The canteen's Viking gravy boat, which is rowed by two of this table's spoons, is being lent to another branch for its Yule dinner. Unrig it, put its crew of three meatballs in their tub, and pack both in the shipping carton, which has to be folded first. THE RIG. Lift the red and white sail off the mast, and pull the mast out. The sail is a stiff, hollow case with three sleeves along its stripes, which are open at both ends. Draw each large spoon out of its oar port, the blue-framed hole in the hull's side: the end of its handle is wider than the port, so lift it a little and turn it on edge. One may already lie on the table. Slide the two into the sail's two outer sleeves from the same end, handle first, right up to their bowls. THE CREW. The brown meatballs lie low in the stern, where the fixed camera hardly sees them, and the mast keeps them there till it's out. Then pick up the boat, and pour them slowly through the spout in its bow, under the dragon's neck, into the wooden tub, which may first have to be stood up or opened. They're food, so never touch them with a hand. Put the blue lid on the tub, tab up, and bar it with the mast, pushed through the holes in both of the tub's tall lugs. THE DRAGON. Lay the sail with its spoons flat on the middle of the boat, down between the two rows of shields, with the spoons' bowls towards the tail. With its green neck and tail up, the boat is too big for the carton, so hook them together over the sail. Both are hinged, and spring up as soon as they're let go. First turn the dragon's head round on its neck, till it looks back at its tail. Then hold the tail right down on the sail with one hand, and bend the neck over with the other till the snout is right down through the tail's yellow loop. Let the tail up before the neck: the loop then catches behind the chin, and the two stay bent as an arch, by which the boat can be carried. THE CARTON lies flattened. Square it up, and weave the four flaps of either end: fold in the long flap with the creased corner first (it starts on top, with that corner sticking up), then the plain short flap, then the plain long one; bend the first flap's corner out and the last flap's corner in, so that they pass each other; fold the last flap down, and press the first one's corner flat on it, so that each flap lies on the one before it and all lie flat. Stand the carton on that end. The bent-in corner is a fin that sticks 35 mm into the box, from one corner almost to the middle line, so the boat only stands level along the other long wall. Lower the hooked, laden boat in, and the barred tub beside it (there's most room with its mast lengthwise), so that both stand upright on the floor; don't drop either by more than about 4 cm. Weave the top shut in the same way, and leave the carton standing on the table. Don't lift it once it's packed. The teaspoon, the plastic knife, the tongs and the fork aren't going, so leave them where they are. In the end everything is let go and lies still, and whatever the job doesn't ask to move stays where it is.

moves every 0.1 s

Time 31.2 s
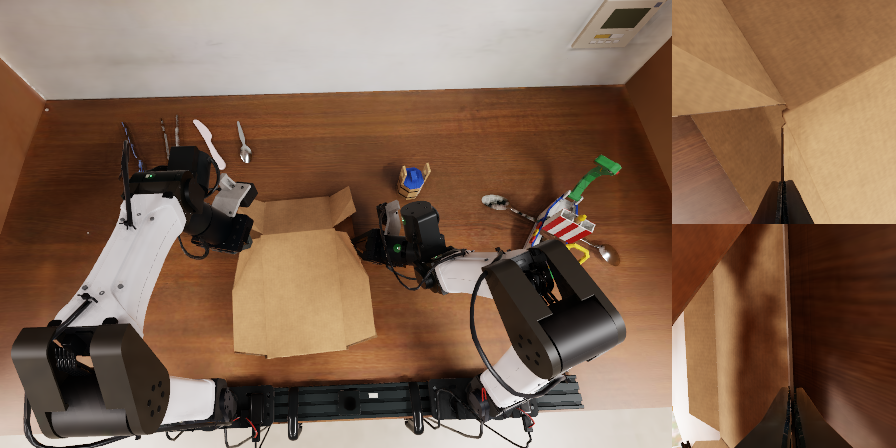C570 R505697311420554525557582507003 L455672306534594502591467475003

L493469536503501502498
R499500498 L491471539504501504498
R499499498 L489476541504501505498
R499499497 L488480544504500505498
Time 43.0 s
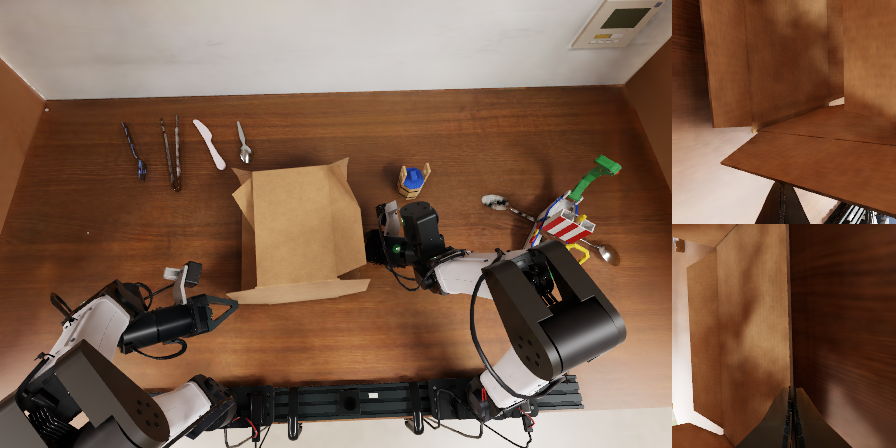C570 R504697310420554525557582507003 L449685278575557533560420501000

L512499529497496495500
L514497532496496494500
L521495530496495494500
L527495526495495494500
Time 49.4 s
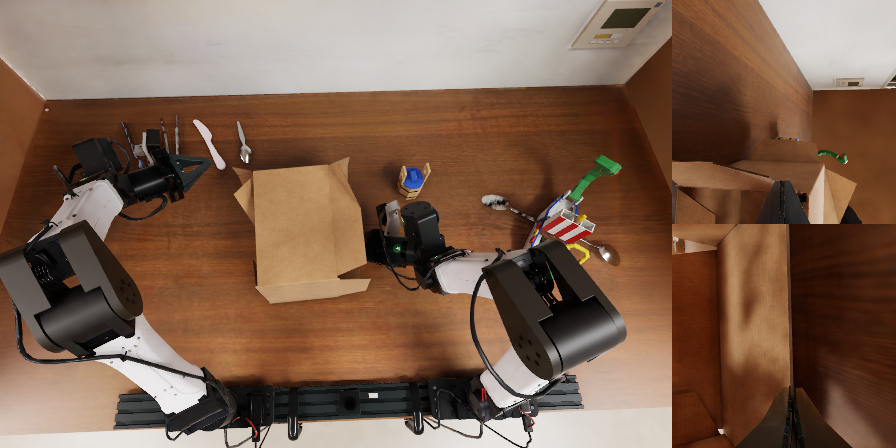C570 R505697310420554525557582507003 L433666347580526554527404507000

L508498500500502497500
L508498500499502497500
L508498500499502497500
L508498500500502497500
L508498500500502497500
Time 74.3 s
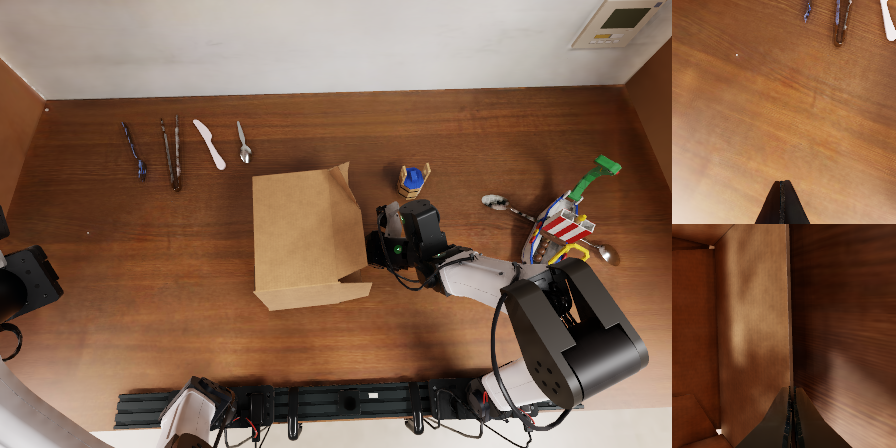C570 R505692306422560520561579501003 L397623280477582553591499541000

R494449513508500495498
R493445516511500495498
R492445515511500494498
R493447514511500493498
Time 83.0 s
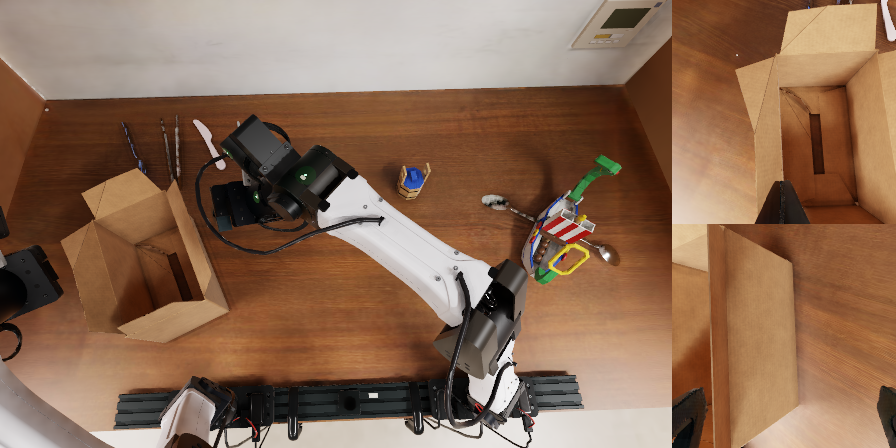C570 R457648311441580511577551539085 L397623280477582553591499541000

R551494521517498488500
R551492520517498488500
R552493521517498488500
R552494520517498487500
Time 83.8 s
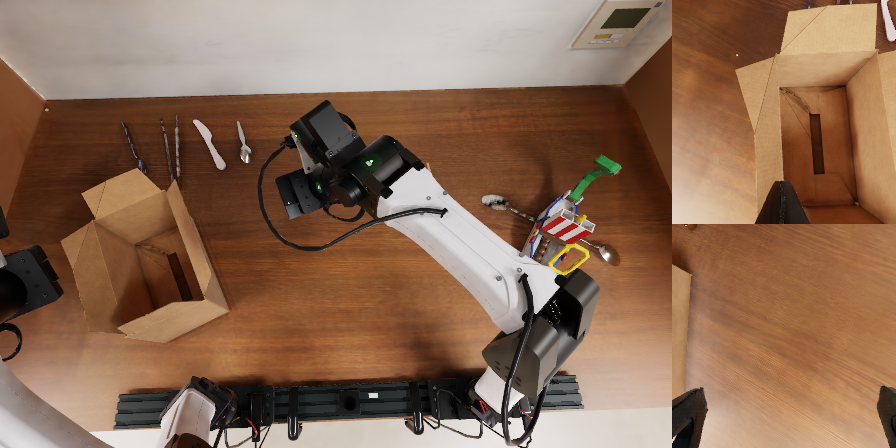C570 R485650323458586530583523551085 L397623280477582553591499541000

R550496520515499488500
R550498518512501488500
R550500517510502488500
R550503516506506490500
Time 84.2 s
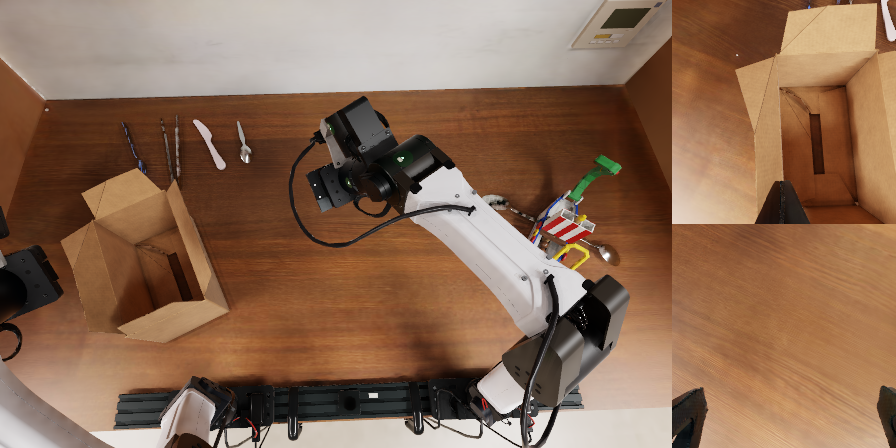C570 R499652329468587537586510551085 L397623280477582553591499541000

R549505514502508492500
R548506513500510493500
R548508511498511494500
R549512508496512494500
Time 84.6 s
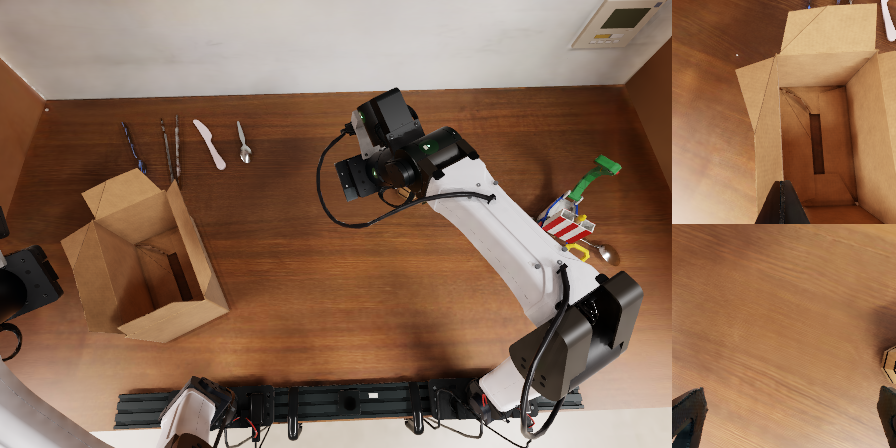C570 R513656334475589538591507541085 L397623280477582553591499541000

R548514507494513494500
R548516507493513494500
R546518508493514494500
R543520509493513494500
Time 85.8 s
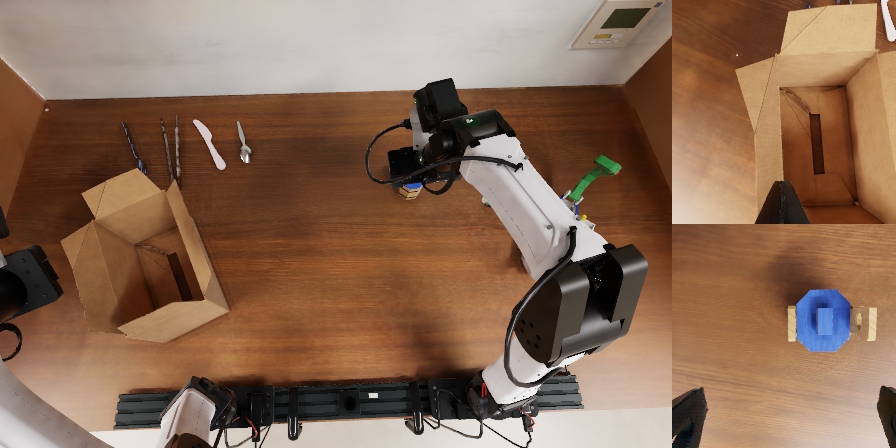C570 R538666339490596527599506516085 L397623280477582553591499541000

R516502505499505497500
R515503505499505496500
R514502505499505496500
R512500504500504497500
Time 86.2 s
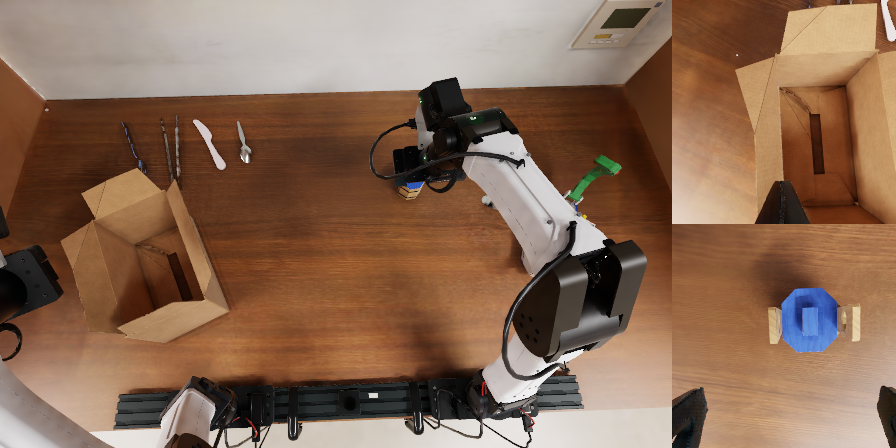C570 R541668339492596526599505513085 L397623280477582553591499541000

R510498504500503497500
R508498503500503497500
R507498503501502497500
R507499503501502497500
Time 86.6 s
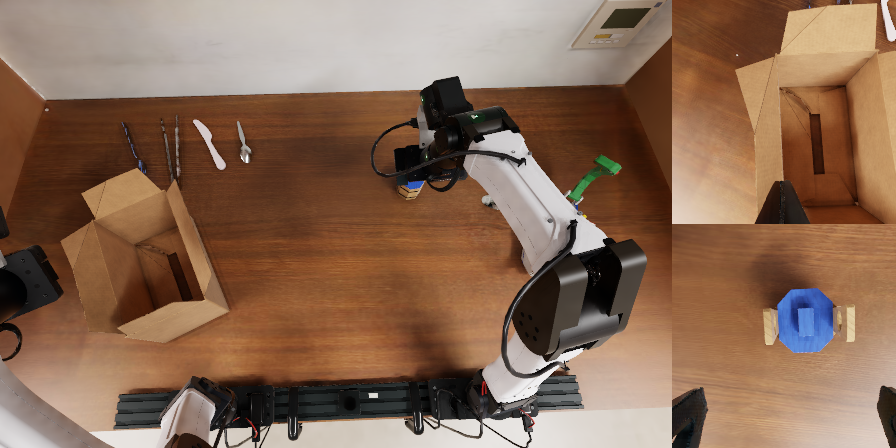C570 R541668340492596525599505512085 L397623280477582553591499541000

R507499503501502497500
R507499503501502497500
R507499502501502497500
R507499502501502497500
R506499502501502498500
R506499502
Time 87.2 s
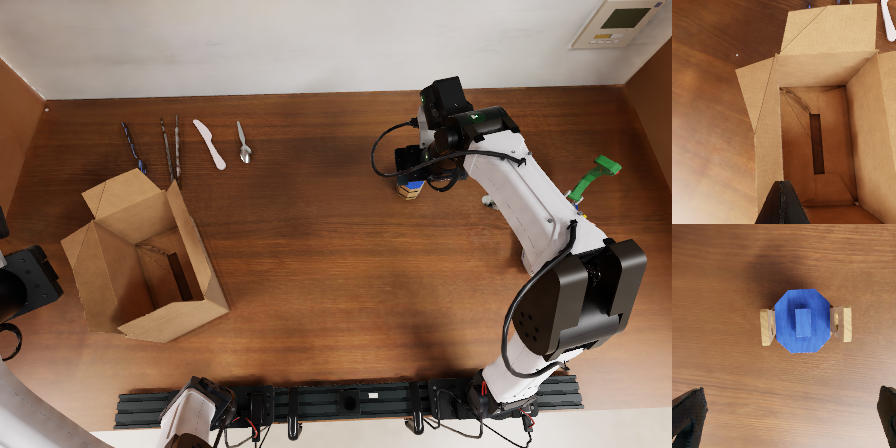C570 R542668340493596526599504512085 L397623280477582553591499541000

R506499502
R505499502
R505499502
R504499502
R503499501
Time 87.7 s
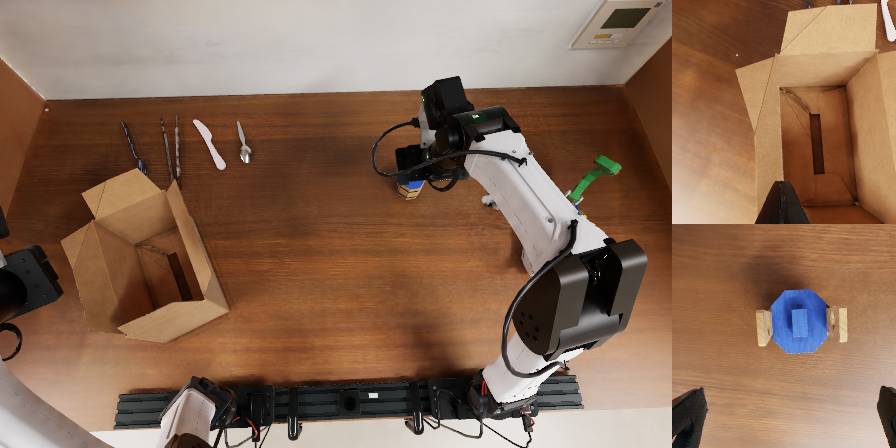C570 R542668340493596526599504511085 L397623280477582553591499541000

R503499501
R503499501
R502499501
R502499501
R502499501
R502499501
R502499501
hold
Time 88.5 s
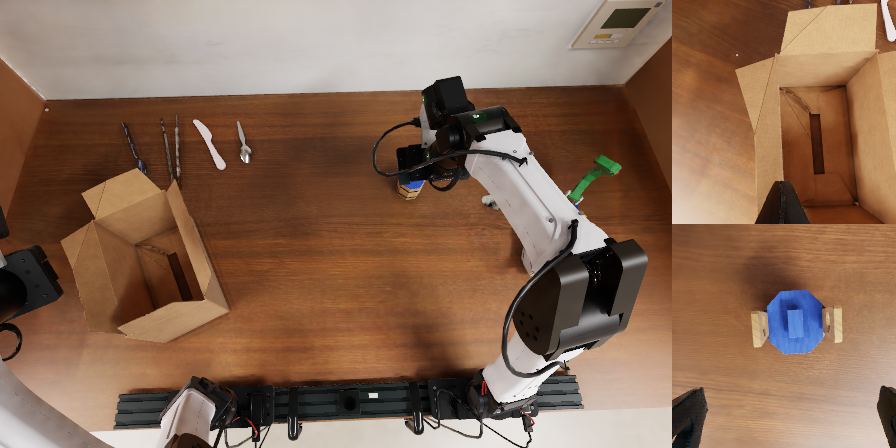C570 R543667340494596526599503511085 L397623280477582553591499541000

hold
hold
hold
R501510507500498500500
R501519513500497500500
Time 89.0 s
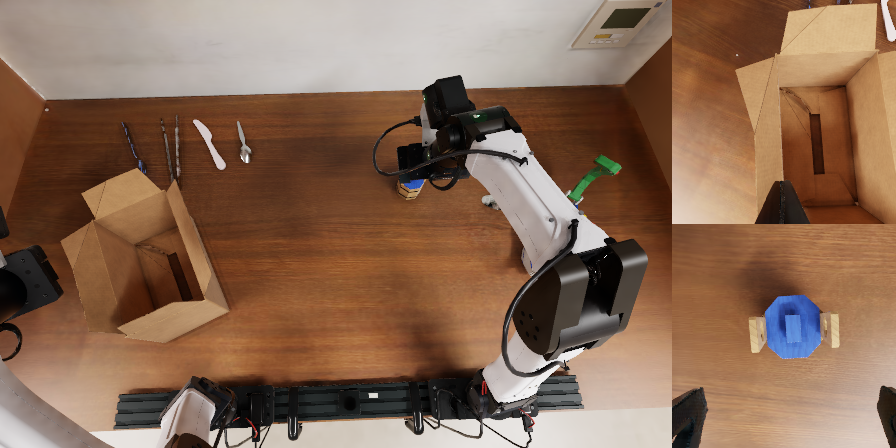C570 R543668342494596528599503510085 L397623280477582553591499541000

R501524512499496499500
R499525508497495499500
R498521506498495500500
R498519506498495500500
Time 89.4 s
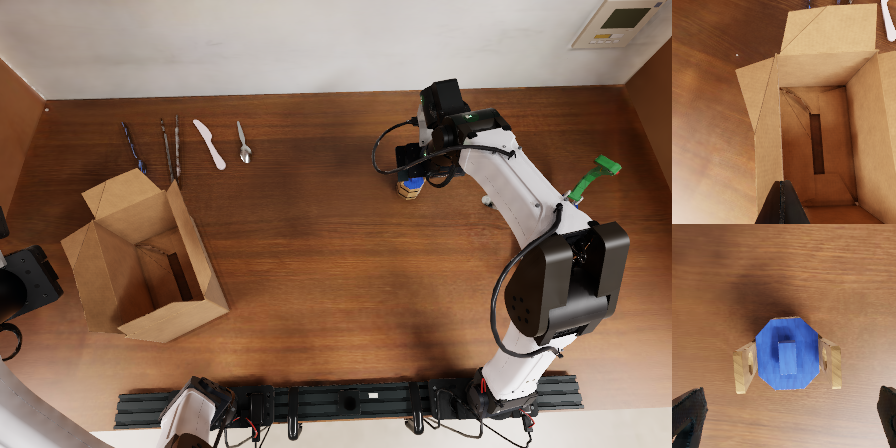C570 R544674346495596528599502511085 L397623280477582553591499541000

R498517504498496500500
R497516502498496500500
R497513503498496501500
R497513502498497501500
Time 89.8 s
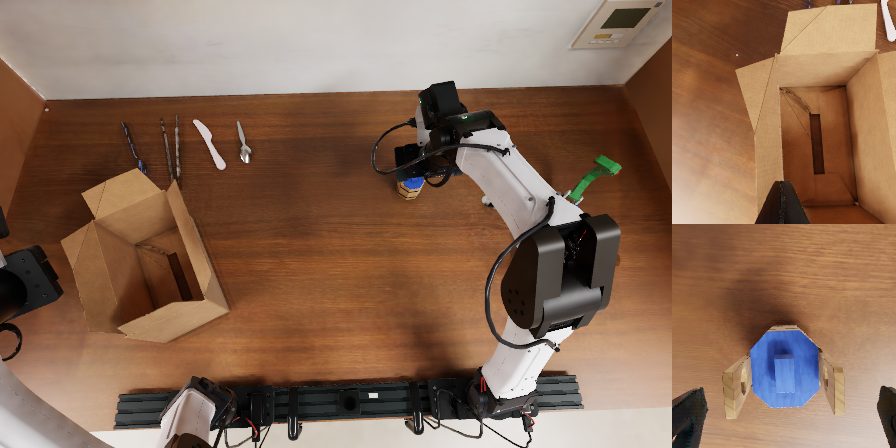C570 R544678347495596527599502512085 L397623280477582553591499541000

R497514502498497501500
R496512503499497501500
R496510502499497501500
R497509500498497501500
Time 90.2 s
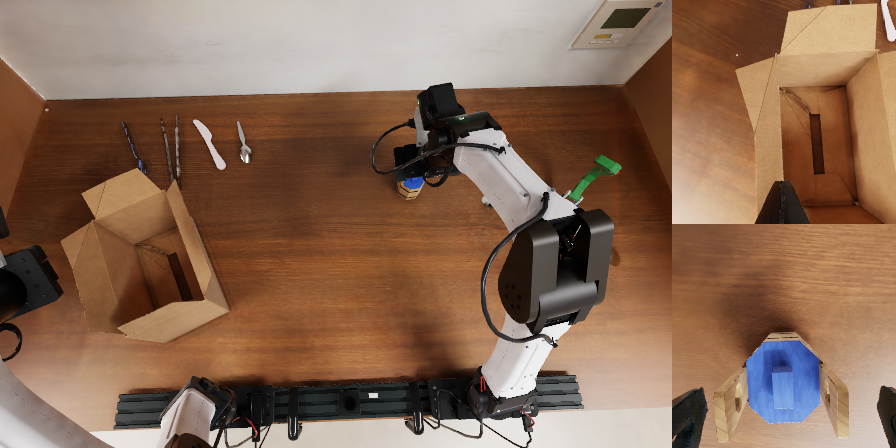C570 R544680349495596527599501513085 L397623280477582553591499541000

R497507498498497501500
R497506498498497501500
R496505498498497501500
R496505498498497501500
R496505499499497501500
R496504499499497501500
R496505498498497501500
R496505498498497501500
R496505498498497501500
R496504498499497501500
R496504498499497501500
R496504498
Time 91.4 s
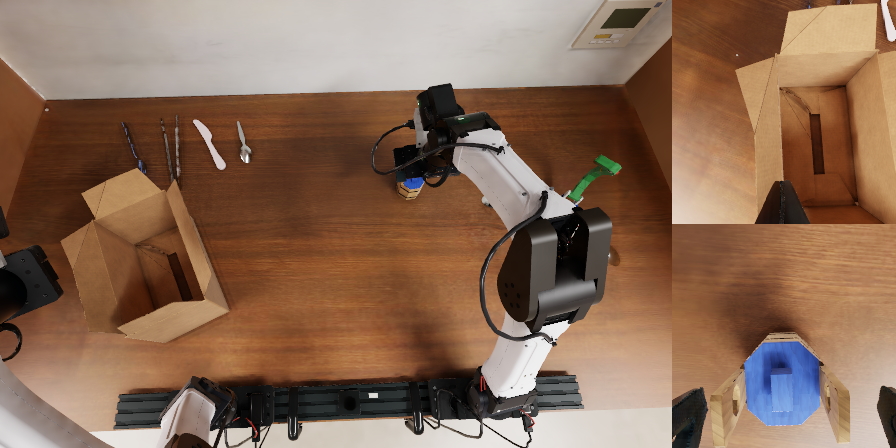C570 R544680349495596527599501513085 L397623280477582553591499541000

R496504498
R497504498499498501495
R496504498499498501495
R496504498499498501492
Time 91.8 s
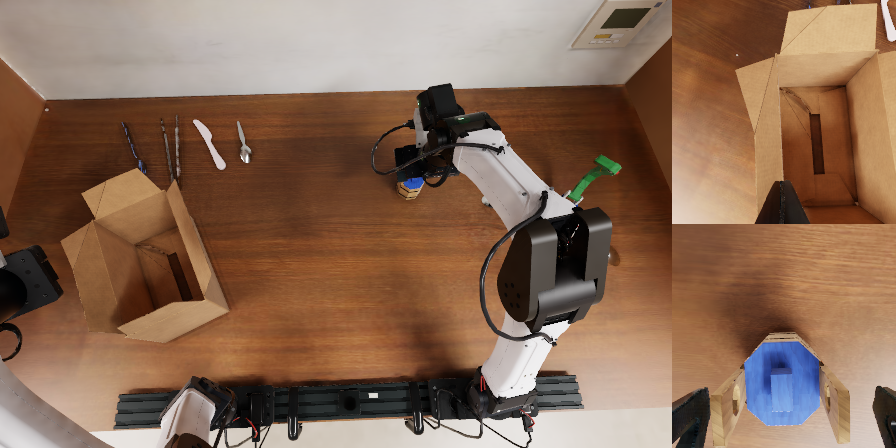C570 R544680349495596527599501513079 L397623280477582553591499541000

R496504498499498501492
R496504498499498501492
R496504498499498501492
R497504498498498501492
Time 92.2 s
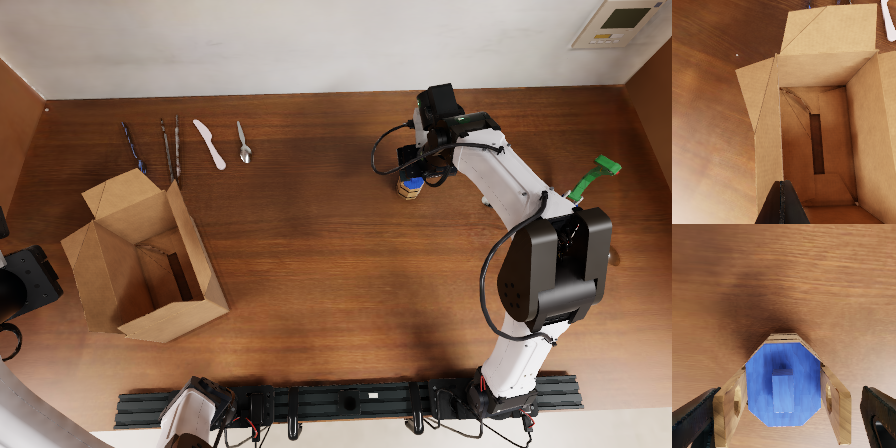C570 R544680349495596527599502514067 L397623280477582553591499541000

R498504498498499501492
R499503498499499500492
R499501499499499500492
R500501499499500500492
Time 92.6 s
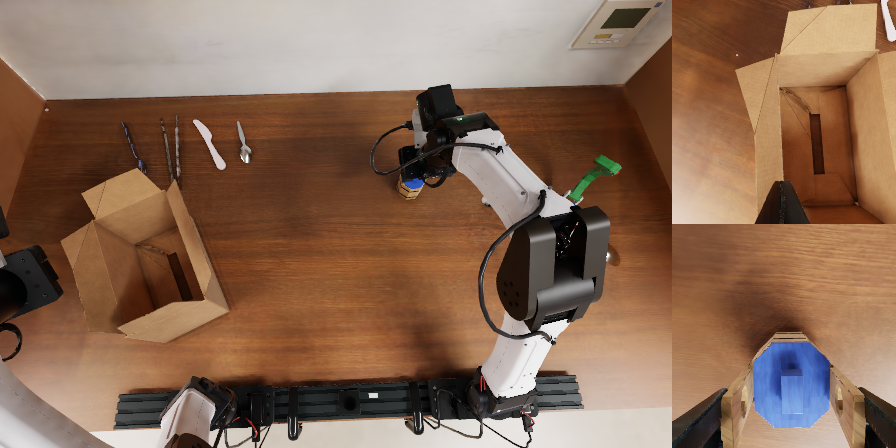C570 R543681349493596526599503515059 L397623280477582553591499541000

R500500499500500500492
R500501499500500500495
R500501499499500499506
hold
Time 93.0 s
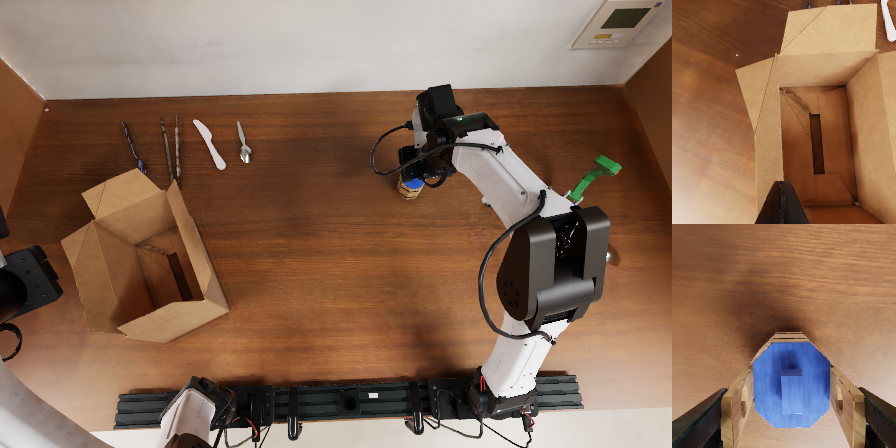C570 R543681349493596526599503515059 L397623280477582553591499541000

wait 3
R497490496500507500500
R494479493500515500500
R491479492501521500500
R488480495504525500500
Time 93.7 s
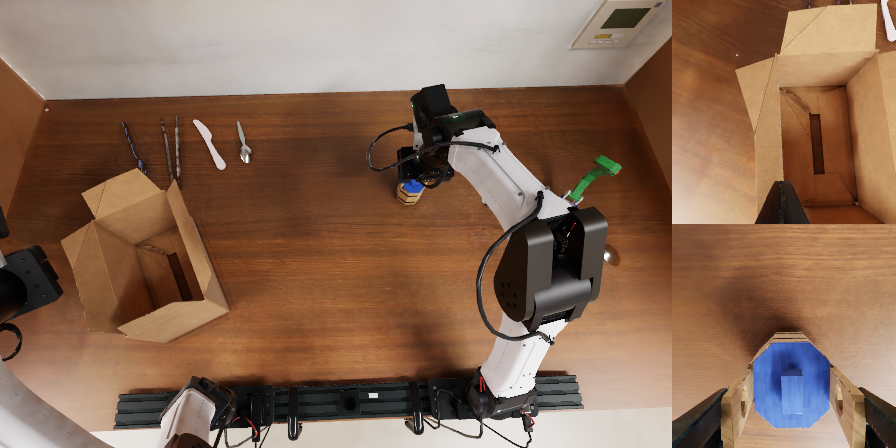C570 R542680345497597522600502503059 L397623280477582553591499541000

R488483496505527500500
R490484495505528500500
R491484496506529500500
R491485496506529499500
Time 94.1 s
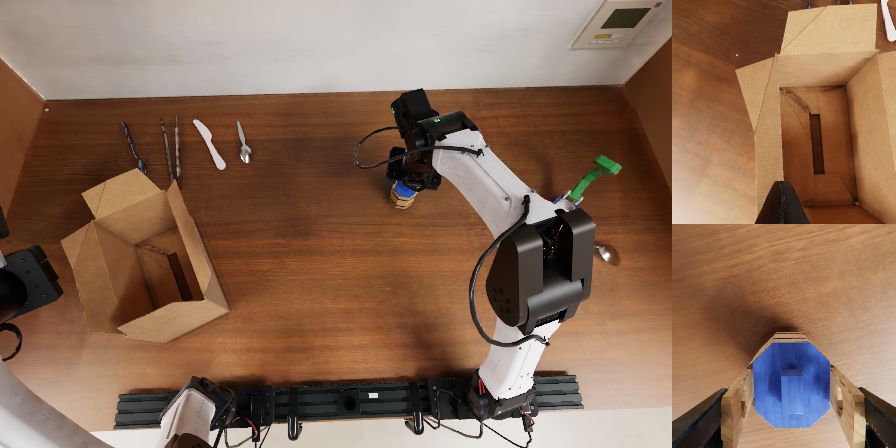C570 R538680342503598522598501479059 L397623280477582553591499541000

R492488495505529499500
R492492497505527499500
R495495499505522499500
R498498500504516499500
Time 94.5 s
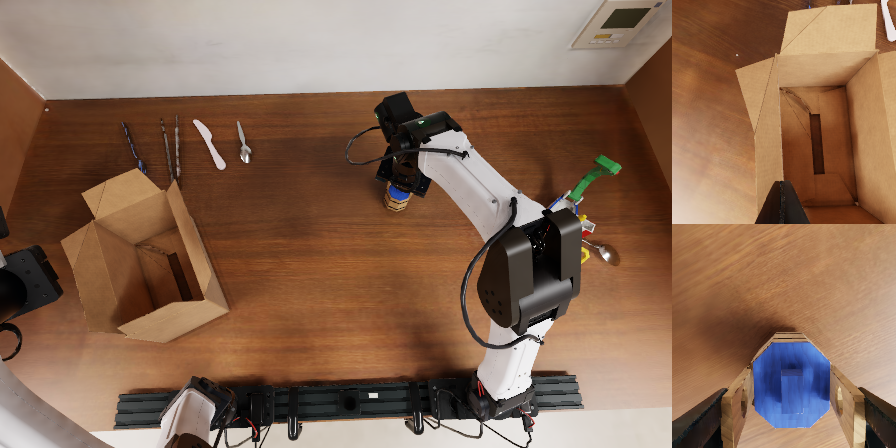C570 R535679340509597522591501458059 L397623280477582553591499541000

R499498500504512499500
R499500500504509499500
R498502498503508498500
R498505498502507498500
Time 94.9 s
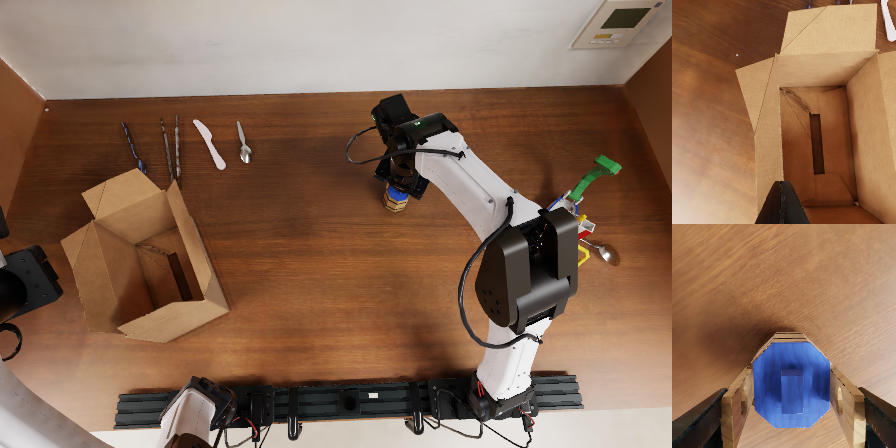C570 R535680340510597522587502450059 L397623280477582553591499541000

R499504498502505498500
R500502498502504498500
R500500499502503498500
R500500498502502498500
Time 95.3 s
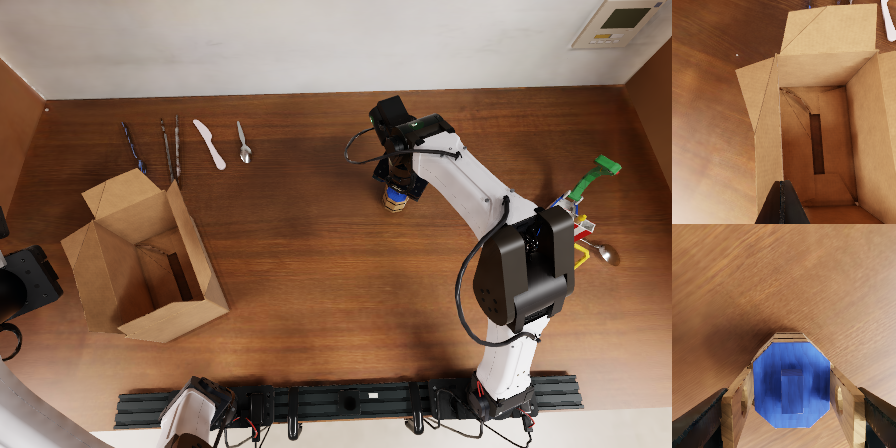C570 R535681340511597522585502448059 L397623280477582553591499541000

R500500498502501498500
R500500498502501497500
R500500498502501497500
R500500498502501497500
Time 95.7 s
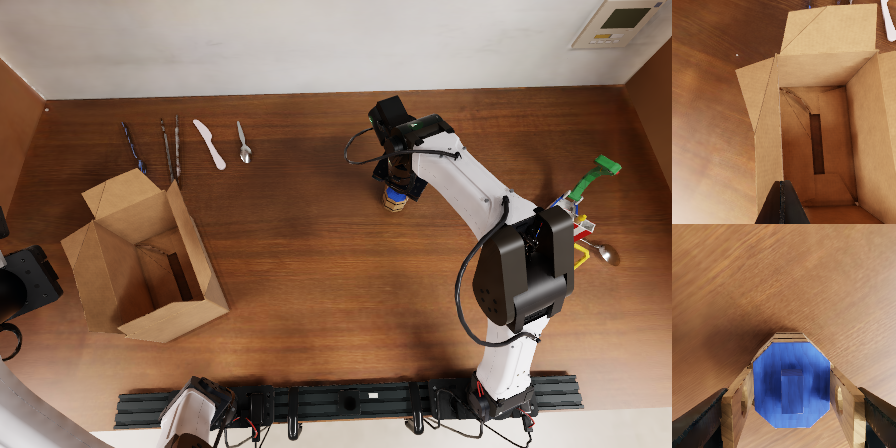C570 R535681340511597522585502447059 L397623280477582553591499541000

R501500498
R501500498
R501500498
R501500498
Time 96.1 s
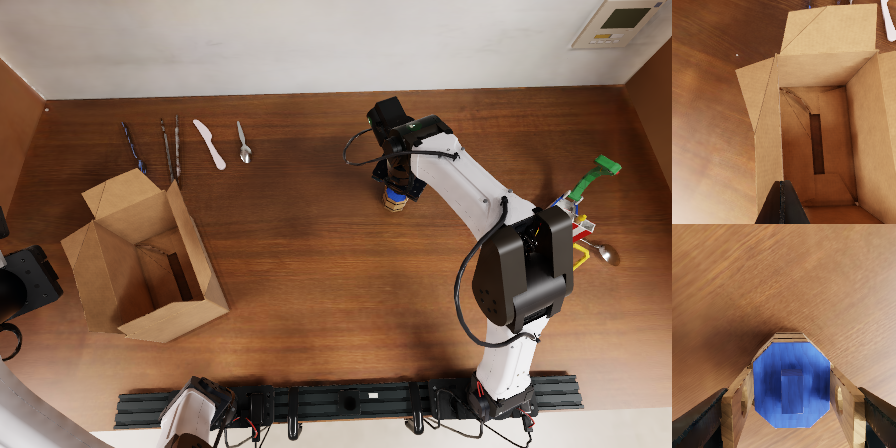C570 R535681340512597523585502447059 L397623280477582553591499541000

R501500498
R501500498
R501499498501501499532
R501499498501501499532
R501499497500500499517
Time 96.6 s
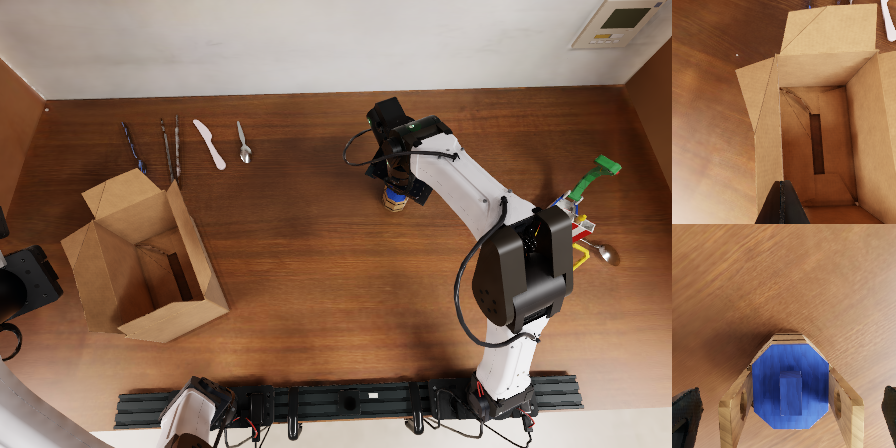C570 R535681340513596523585502447090 L397623280477582553591499541000

R500499497
R500499497
R500499498
R500499498
R500499497
R500499498
R500499498
R500499498
R500499498
R500499498
R500499498
R501499498
R501500498
R501499498
R501499499
hold
R495483490503500499500
R489468481506500497500
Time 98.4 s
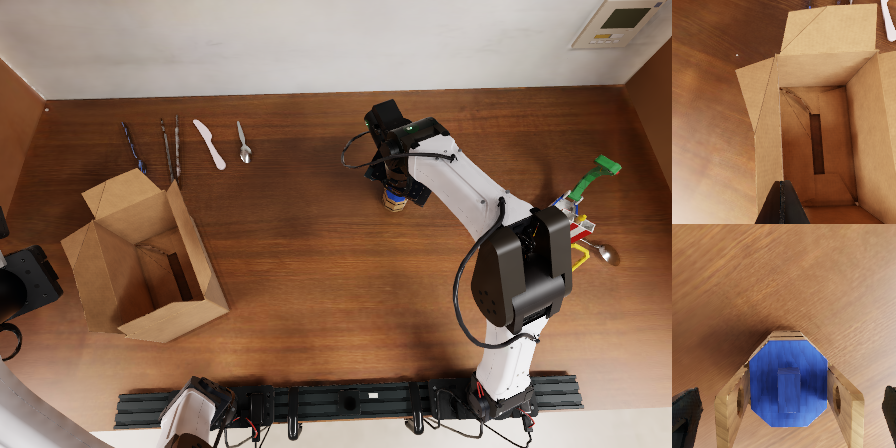C570 R534681338515596523585499448090 L397623280477582553591499541000

R488467481511500495500
R492469489516501495500
R500480494516503493500
R504488497511503494500
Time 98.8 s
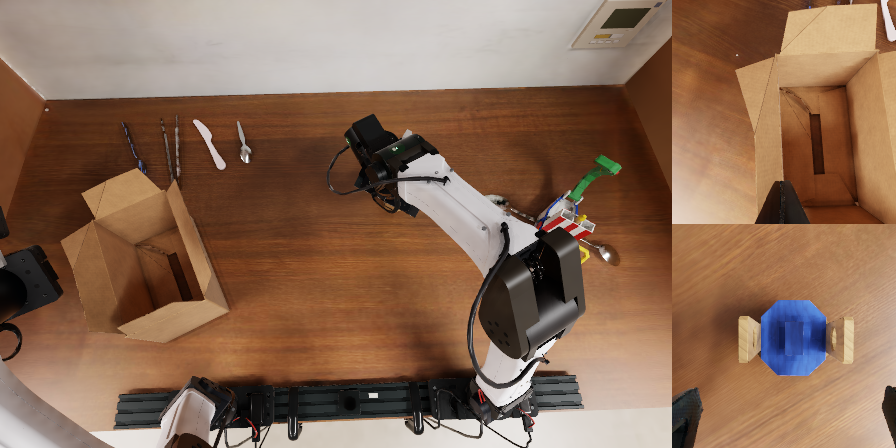C570 R530676333520592533586499449090 L397623280477582553591499541000

R503490498512503494500
R502488499516502494500
R501487497517502493500
R502486497512502494500
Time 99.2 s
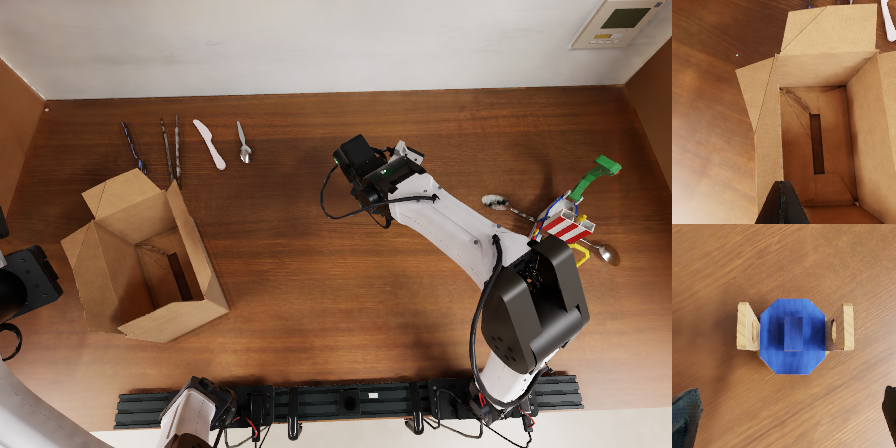C570 R529677332527586543586499449090 L397623280477582553591499541000

R505485500508502497500
R505485503506502500500
R504486503505502501500
R503487503504502501500
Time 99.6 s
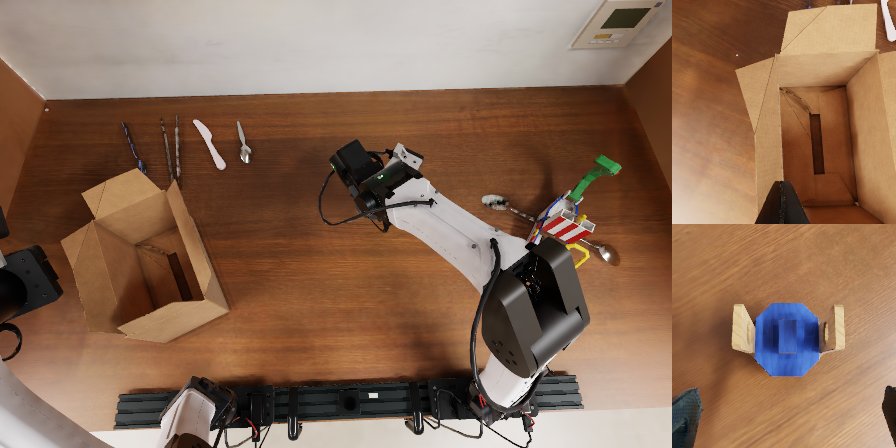C570 R529677332530584545586498449090 L397623280477582553591499541000

R502488503504501502500
R502488503504501502500
R502488502504501502500
R502488502503501502500
R502488502503501502500
R502488502504501502500
R502488502504501502500
R502488502503501502500
R502488503503501502500
R502487503504501502500
R500488500510501498495
R498489497517501494495
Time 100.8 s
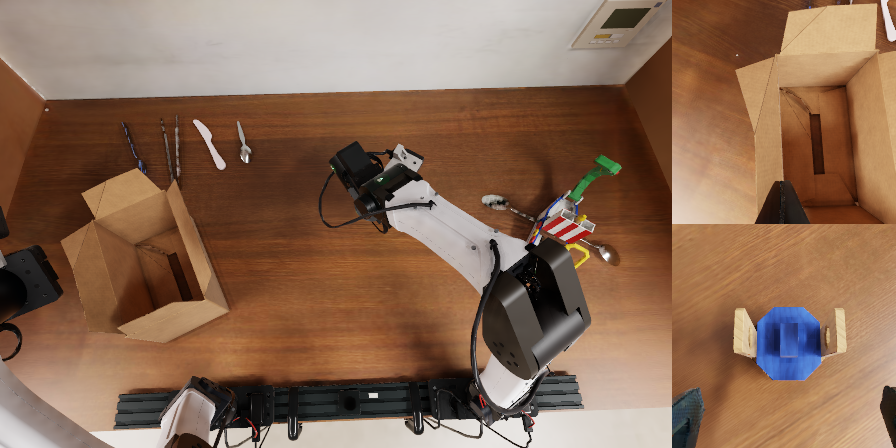C570 R529677332530581549586499449087 L397623280477582553591499541000

R497490493521501490492
R499489492522501488492
R502488494523502487492
R504486495524503486492
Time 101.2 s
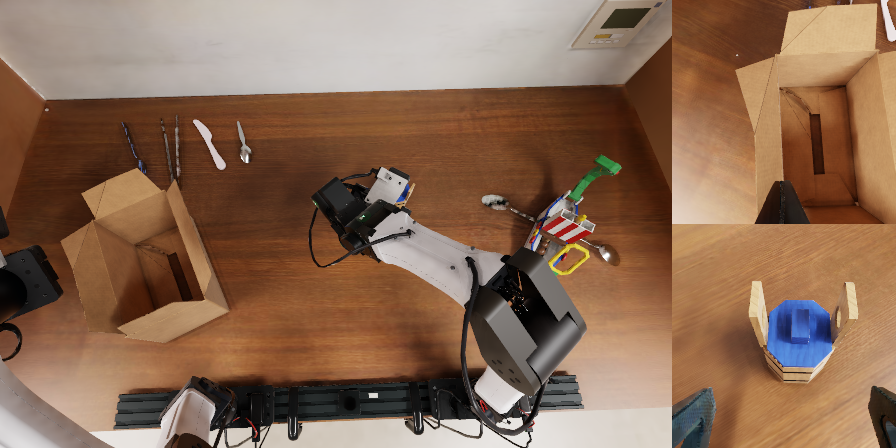C570 R526679329537566565587499451075 L397623280477582553591499541000

R508488500520503489492
R511492504514503492492
R513496506509503493492
R510497504504502494492
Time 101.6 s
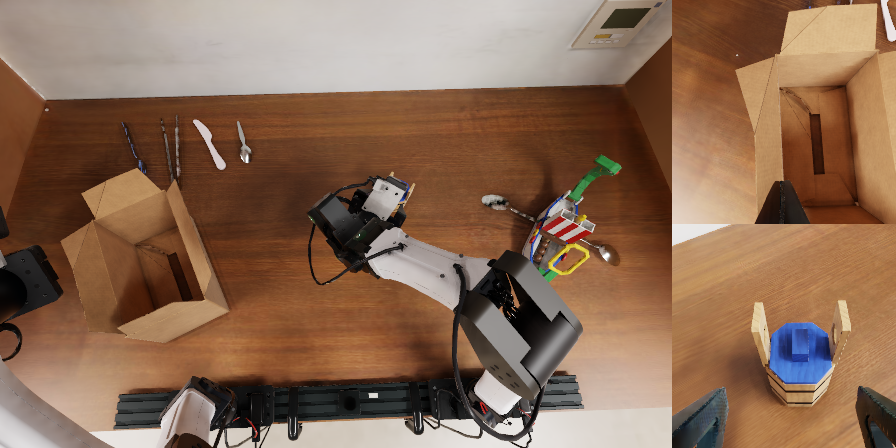C570 R526677330542553574586503450063 L397623280477582553591499541000

R510501505502502495492
R509504506500501496492
R510507507500501497492
R510509506499501496492
